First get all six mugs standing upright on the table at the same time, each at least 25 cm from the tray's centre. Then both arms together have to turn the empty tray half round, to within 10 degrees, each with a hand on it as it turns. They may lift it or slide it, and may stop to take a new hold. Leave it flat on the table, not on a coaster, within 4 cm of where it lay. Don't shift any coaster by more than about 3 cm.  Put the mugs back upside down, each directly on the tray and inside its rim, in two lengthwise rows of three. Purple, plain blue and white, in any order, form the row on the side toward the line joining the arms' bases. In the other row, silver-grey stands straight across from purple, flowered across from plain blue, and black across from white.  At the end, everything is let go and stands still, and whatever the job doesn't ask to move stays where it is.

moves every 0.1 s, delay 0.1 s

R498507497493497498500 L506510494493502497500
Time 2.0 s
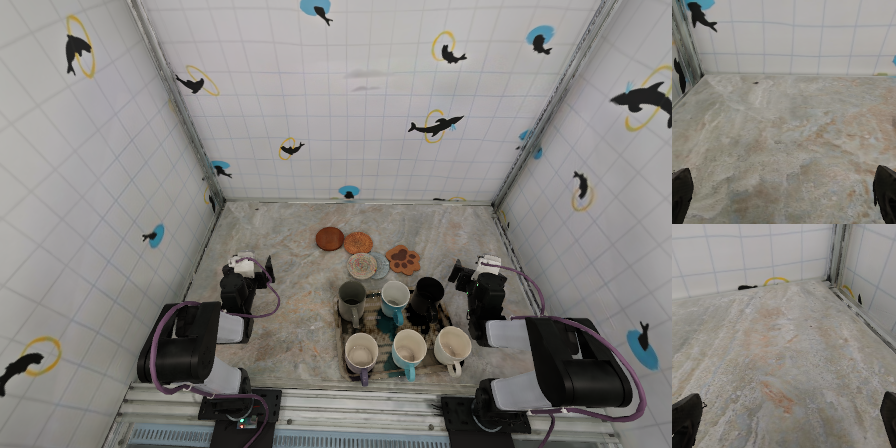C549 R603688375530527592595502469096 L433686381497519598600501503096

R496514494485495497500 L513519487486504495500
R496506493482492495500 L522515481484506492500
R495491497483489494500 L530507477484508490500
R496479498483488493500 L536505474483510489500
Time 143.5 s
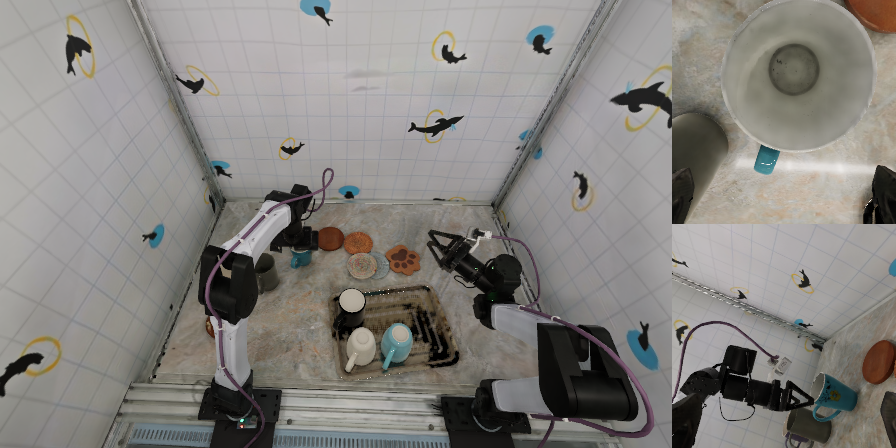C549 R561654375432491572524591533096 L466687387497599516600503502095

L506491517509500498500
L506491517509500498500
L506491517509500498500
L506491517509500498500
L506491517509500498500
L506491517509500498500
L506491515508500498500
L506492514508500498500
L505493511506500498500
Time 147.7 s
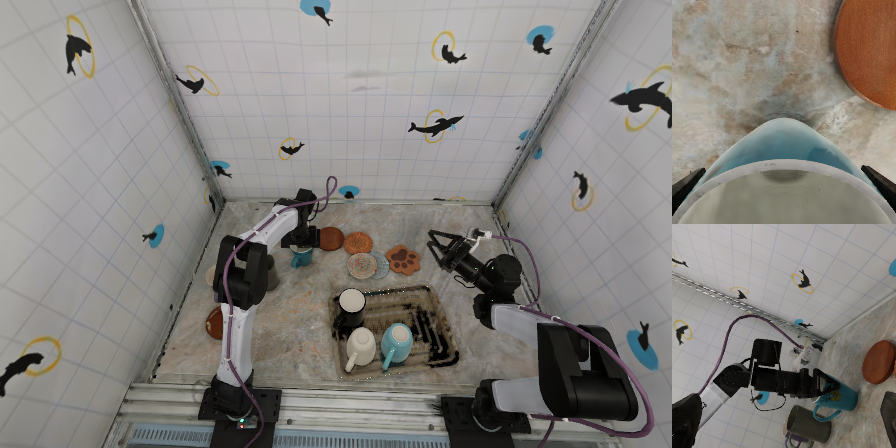C549 R561654375432491572524591533096 L469700402498597525600502501080

L502495510504502499490
L502495510504502498490
R486500491500495500500 L501483502500500498490
R473501483500490500500 L501472493496499498490
R454501469500483500500 L506447495500495491490
R442501461500479500500 L512428496505492484490
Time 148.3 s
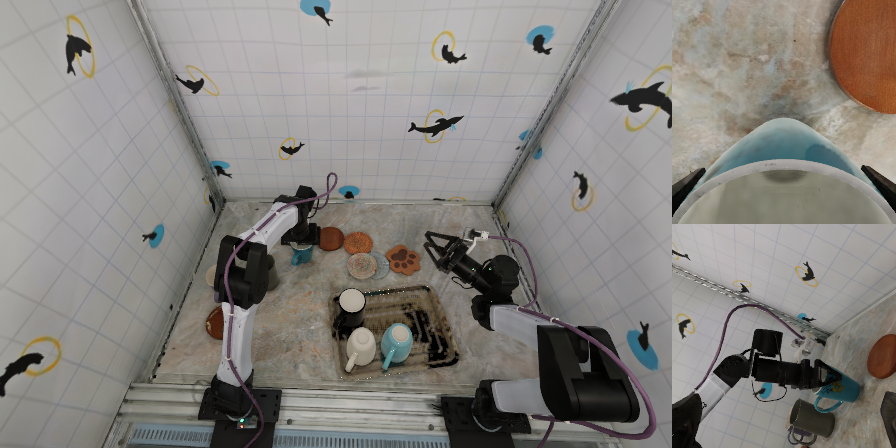C549 R556654373428491569522591535096 L469696403498597526600502500080

R434500454500476500500 L515427488508488475490
R432500453500475500500 L517424478512485468490
R437502455499476500500 L518426470514484462490
R442503459498477500500 L521431471516484458490
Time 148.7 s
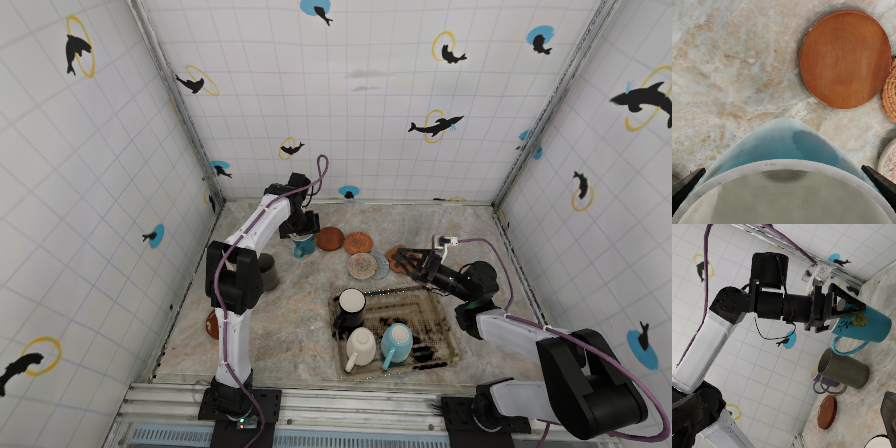C549 R531653357411490544510591541096 L471680398514594532597481513080

R452503467498482500500 L525439477516487455490
R459503475498484500500 L527444481516489454490
R475500488499491500500 L529443482516493452490
R487497499500496501500 L531438481517496451490
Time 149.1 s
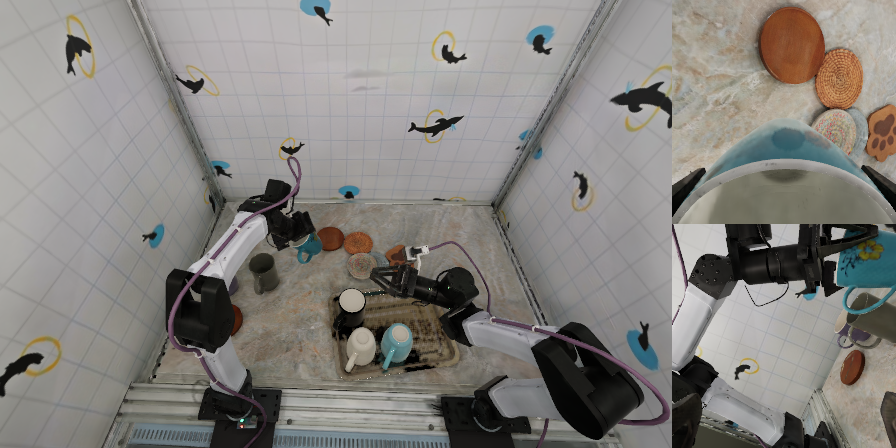C549 R518655347405492529504591541096 L473672389537583541584451525080

R494496503 L532431479518500450490
R495496503 L532426476518503449490
R495496503 L532423472517509449490
R495496503 L532421468517513450490
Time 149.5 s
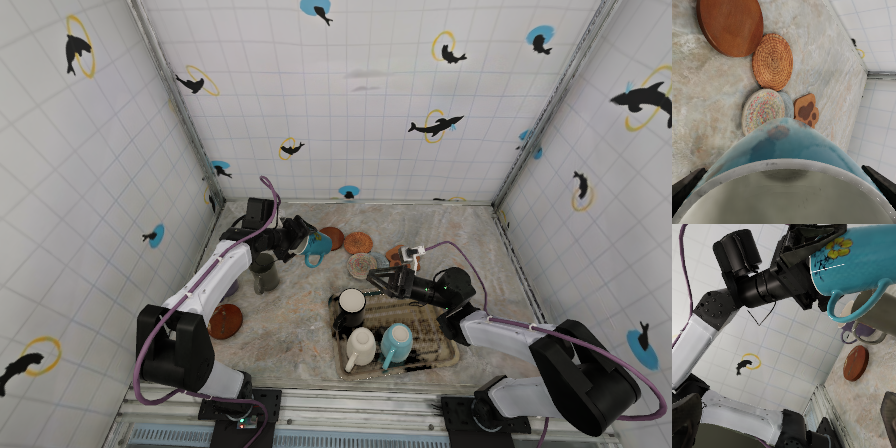C549 R517655346404492527504591541096 L478664381562561549555421527080

R495496504 L531422463516519453490
R495496503 L530423456515523456490
R496497503 L527427455513526463490
R497499502 L524431453513528469490
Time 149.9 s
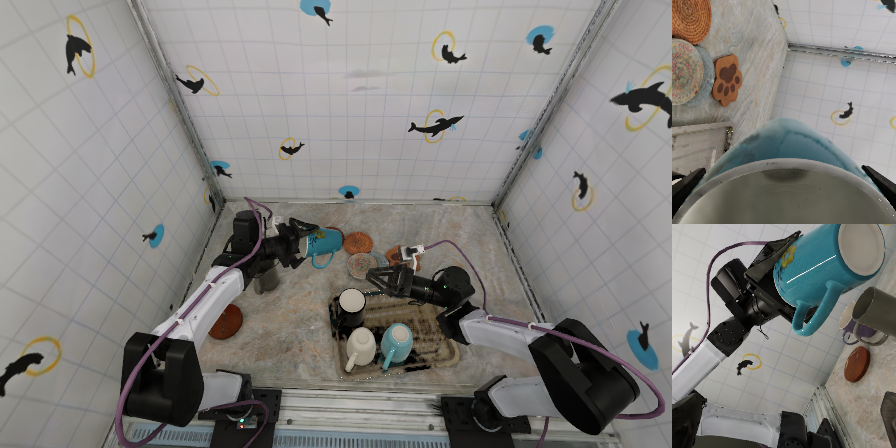C549 R517654347404491527503591541096 L485653373584529546520405523080

R497499502 L519439458513526476490
R497499502 L515448460512523482490
R497499502 L510459467511517488490
R497499502 L506468474511513493490
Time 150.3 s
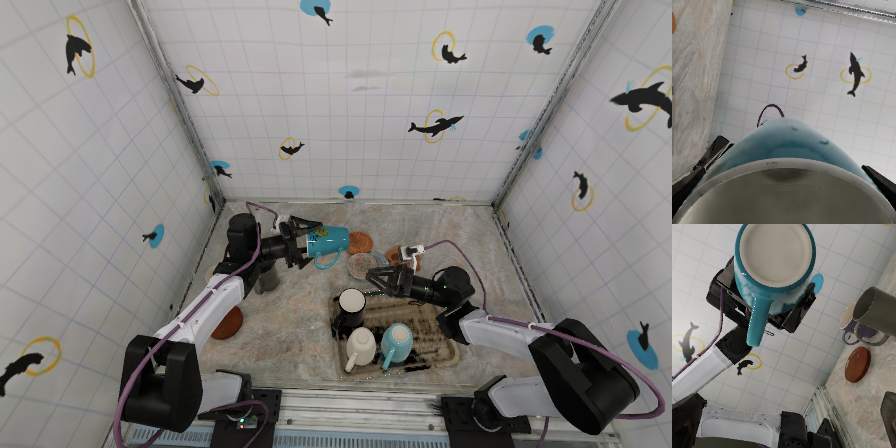C549 R517654347404491527503591541096 L490643366595508531502402520080

R498499502 L504475478510509496490
R498498502 L503480481509507497490
R498499502 L502508482494506499490
R498499502 L502535482479505501490
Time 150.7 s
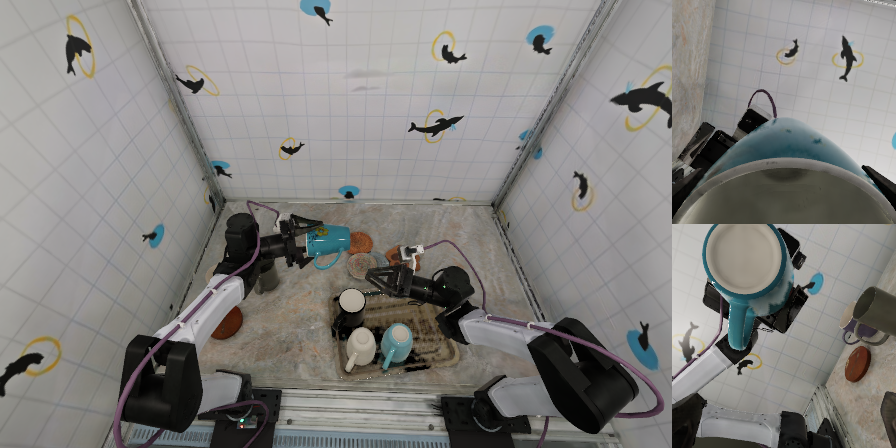C549 R516654347404491526503591541096 L490640364596505527499402519080

R498499502 L502534482480505501490
R499498502 L502521484486505500490
R499499502 L502504487495505499490
R499499502 L503497489499505498490
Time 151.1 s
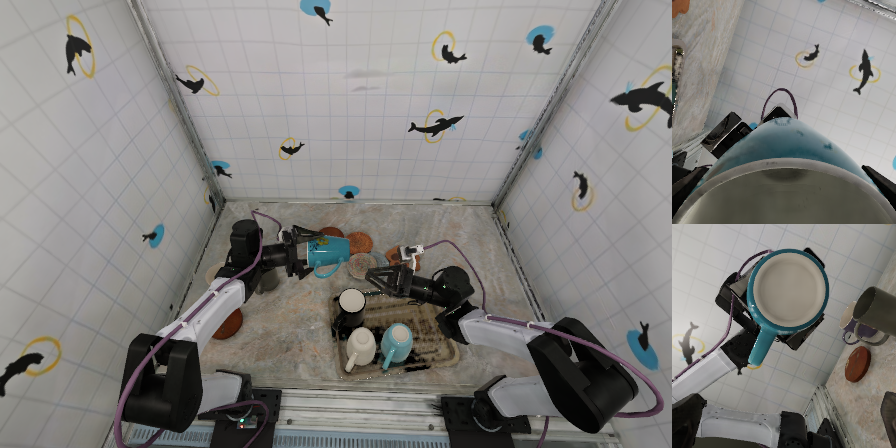C549 R516655347404491526503591541096 L490650362596512525502407536080

R499499502 L503496489501505498490
R499499502 L503495490501505498490
R499499502 L503494490502505498490
R499499502 L503495490501505498490
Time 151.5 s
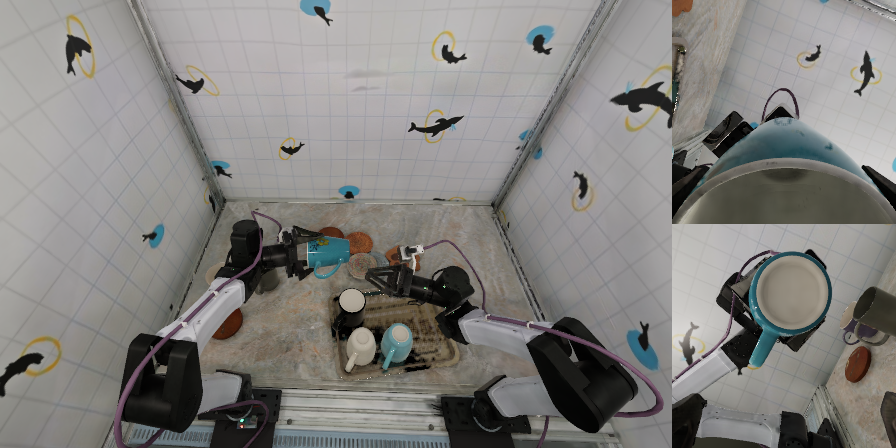C549 R516654347404491526503591541096 L490650362596512525502407537080

R499499501 L503494490501505498490
L503494490501505498490
L503494490502505498490
L503494490502505498490
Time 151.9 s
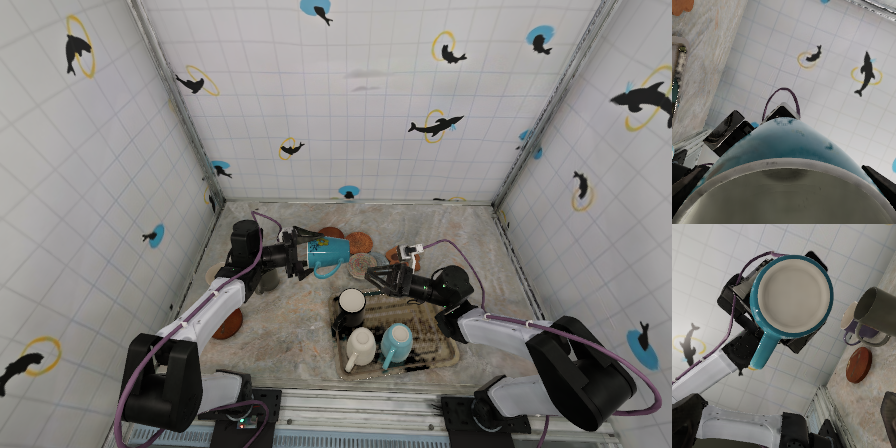C549 R516654347404491526502591541096 L490650362596512525502408538080

L503493490502505498490
R489499504 L503493490502505498490
R479498508500501500500 L503493490502505498490
R470498510 L503493490502505498490
R469499512499502499500 L503493490502505498490
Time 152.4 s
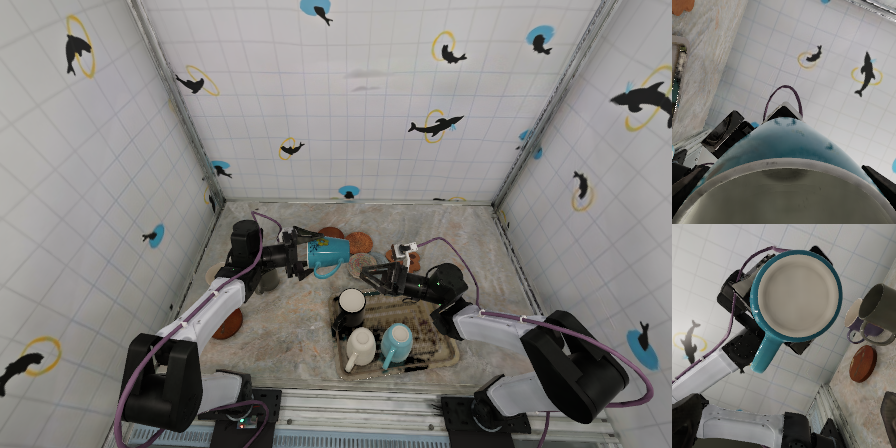C549 R511654348403491524501591541096 L490651362596512525502408538080

R469502515499502498500 L502493490502505498490
R469504516498502497500 L502493490502504498490
R471506520497503496500 L503493490502504498490
R474505523497503495500 L502494491502504498490
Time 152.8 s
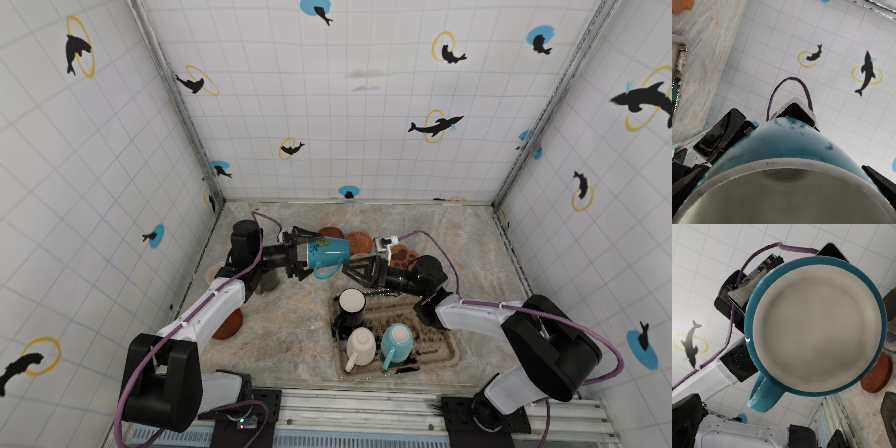C549 R500651351403489521499591541096 L490650362596512524502408538080

R480502525498504496500 L502494491503504498490
R484501525499504496500 L502493491503504498490
R491505517499504496500 L502494491503504498490
R496509510498503496500 L502493491503504498490
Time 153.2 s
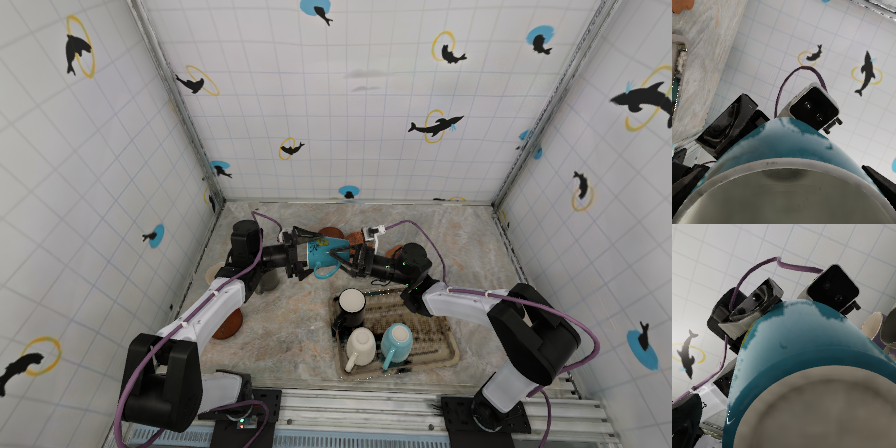C549 R494648357403489521499591541096 L490650362596512524502408539080

R499512505498503496460 L502493491503504498490
R499512505498503496460 L502493491503504498490
R500508503500502497460 L502494491502504499490
R500506502501502498460 L502495492502503499490
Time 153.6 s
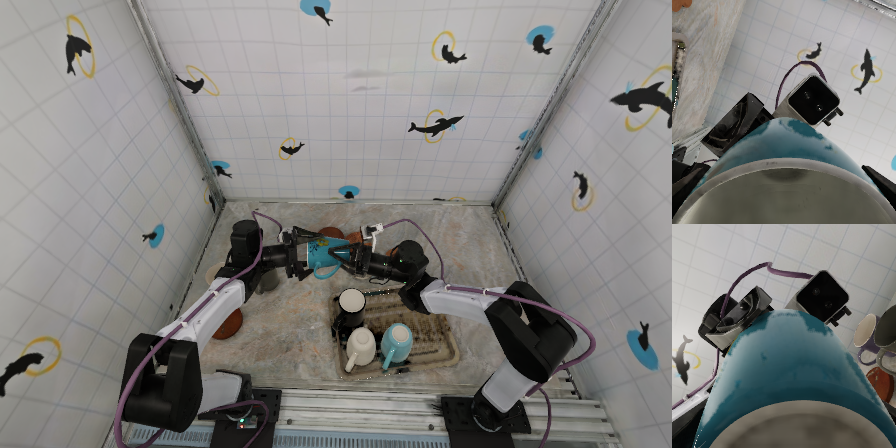C549 R493650359403491523501592539074 L490650361596512524502408538080

R500506502501502498460 L502495492502503499490
R500506502501502498460 L502495492502503499490
R501502501501501499490 L501495492502503499490
R502498500502501501490 L501495492502503499490
R502498500 L501495493502503499490
R502499500 L501495492502503499490
R502499500 L501495492502503499490
R502499500 L501495493502503499490
R502499500 L502495492502503499490
R502499500 L502495492502503499490
R502499500 L501495492502503499490
R502499500 L501495493502503499490
R502499500 L501495493502503499490
R502499500 L501495493502503499490
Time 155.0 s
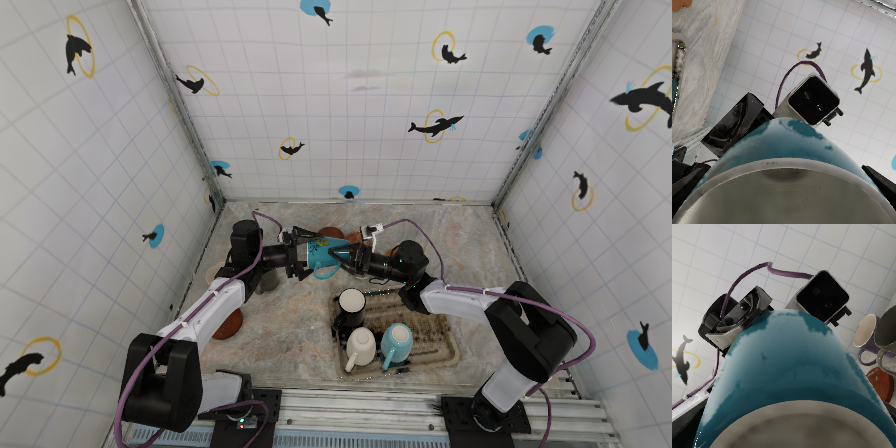C549 R493650359403491523501592539074 L490650361596512524502407538080

R502499500 L501495493502503499490
R501499500 L501495493501503499490
L501495493501503498490
L501495493501503498490
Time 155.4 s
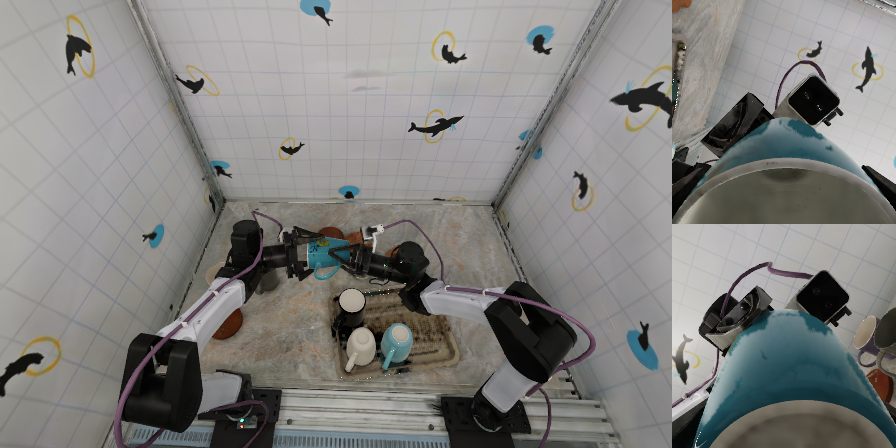C549 R493650358403491523501591540074 L490650361597512523503407537080

L501495493501503498490
L501494493501503498490
R500498500 L501494493501503498490
R500498500 L501494493501503498517
L501494493501503498517
L501494493501503498516
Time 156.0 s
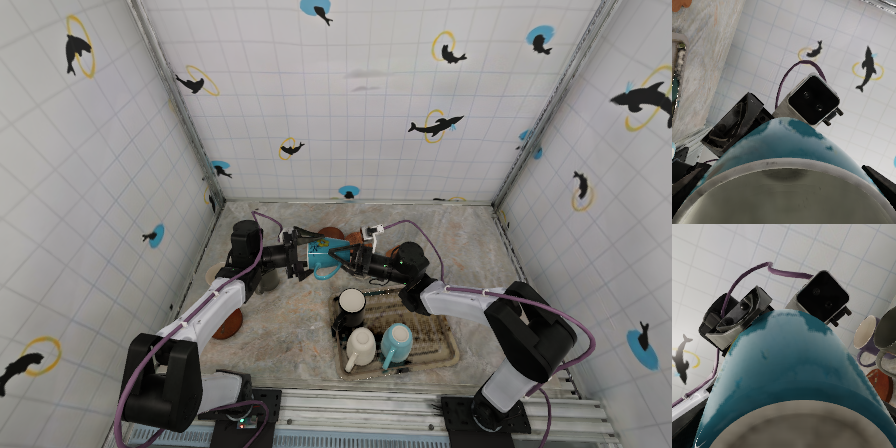C549 R494650358403491523501592540074 L490650361597511522502407537087

R499497500 L500498496
R499496500 L500502498
R499497500 L500504500
R512506502500501496490 L492508496498501503500
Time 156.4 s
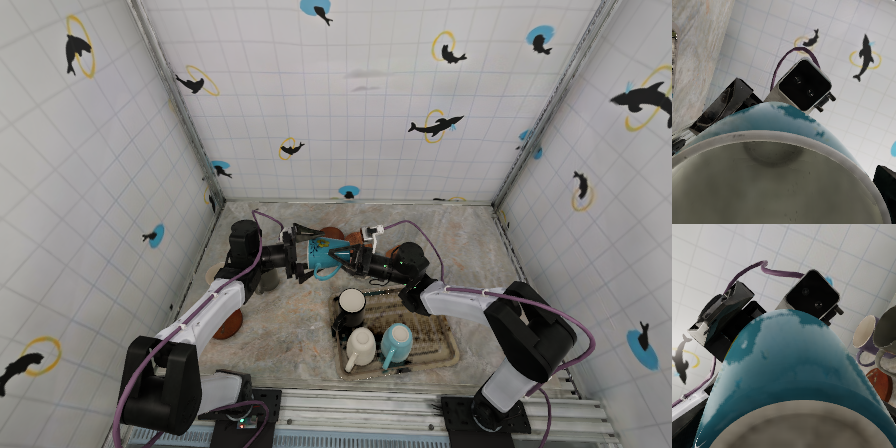C549 R494650358403491523501592540074 L491648359598509520501407536095

R524515504500502492490 L484512491497503505500
R536520503503506484490 L467513493497500506500
R544518500507509478490 L456507498500497506500
R541512493511508474490 L450507499504492509500
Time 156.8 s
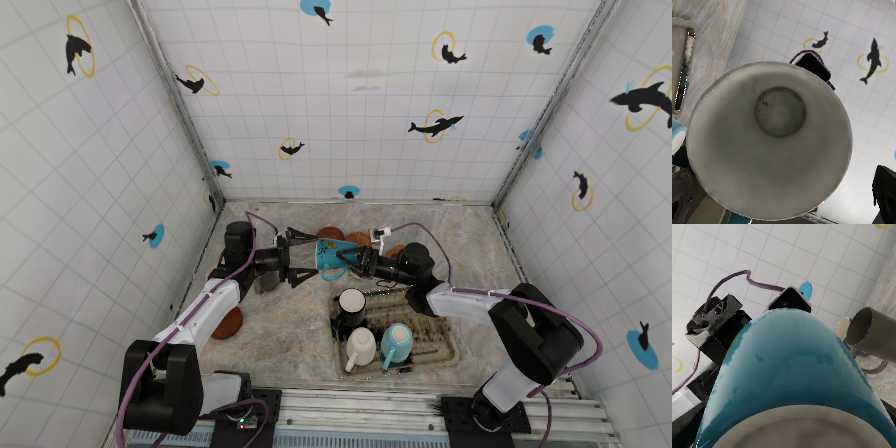C549 R501656361404499529511591540074 L484651358597513520504408539096

R535509490513506471490 L451513496504489513500
R532514492513504468490 L452526490502487520500
R532520494511503464490 L451531488500486526500
R532518495511501462490 L448535488499487535500
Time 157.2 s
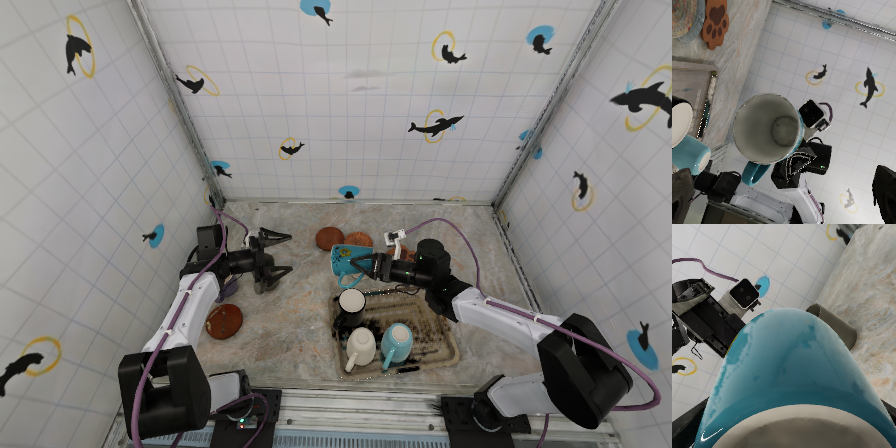C549 R511659358409520536536579549074 L467653361591521535509406533096

R532511494512498461490 L446539488496489541500
R534506491513493460490 L445541486493492545500
R536506489512489459490 L443544485489495546500
R538506487510485458490 L441546483485498547500
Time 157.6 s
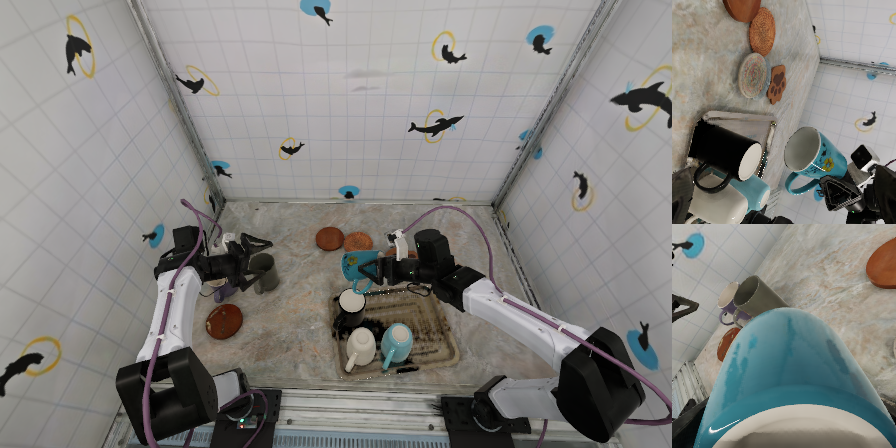C549 R519664359424551539564551558074 L449661361569552550541415533096

R538509485507481458490 L439546483482501547500
R537513484503477458490 L438545482479504547500
R537519483499475458490 L437542481477506546500
R538521481496472459490 L438539480475509544500
